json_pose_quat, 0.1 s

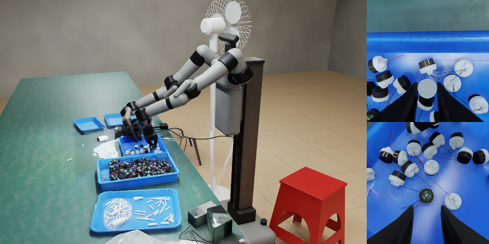R 471 -163 37, -33 60 -73, 88 47 -1, 31. L 407 -48 40, -33 -6 -94, 7 99 -9, 22. Camera 890 1690 836, -33 -88 -34, -94 35 0
{"right": {"position": [0.471, -0.163, 0.037], "rotation": [0.319, -0.479, -0.796, -0.188], "gripper": 0.031}, "left": {"position": [0.407, -0.048, 0.040], "rotation": [0.165, -0.043, -0.985, 0.038], "gripper": 0.022}}

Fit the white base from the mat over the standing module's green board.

{"left": {"position": [0.412, -0.049, 0.061], "rotation": [0.142, -0.047, -0.988, 0.040], "gripper": 0.018}}
